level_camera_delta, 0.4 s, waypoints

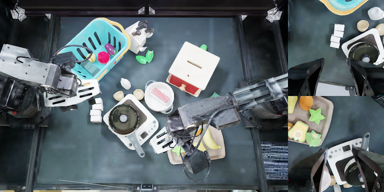R 81 649 31, -8 98 -20, -86 -17 -47, 41. L -186 612 145, 2 100 0, 97 -2 25, 44. Camera 799, 1 96 27, 100 -1 0

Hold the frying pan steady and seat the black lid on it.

R501500500500500500501 L500504504500500502501
